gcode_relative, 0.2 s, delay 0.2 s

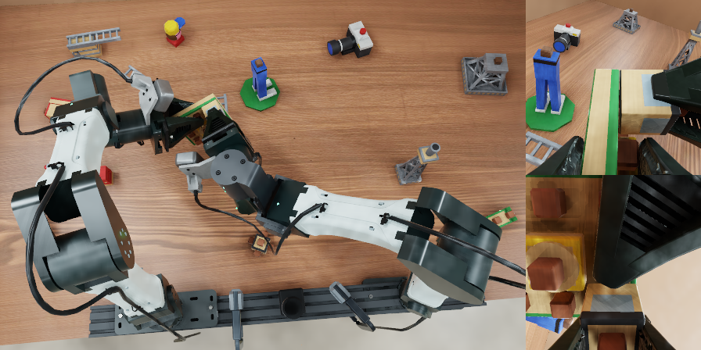R 331 118 196, 92 31 -23, 14 29 95, 31. L 349 163 182, 26 -93 -27, -92 -32 21, 27. Camera -4 50 883, 31 -1 -95, -7 -100 -1

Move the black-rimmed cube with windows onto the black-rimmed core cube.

T1 G91 G1 X-4.3 Y2.1 Z2.7 A0.3 B-0.3 C0.4 S15.1
T2 G91 G1 X2.8 Y1.2 Z0.7 A0.3 B-0.7 C0.2 S11.0
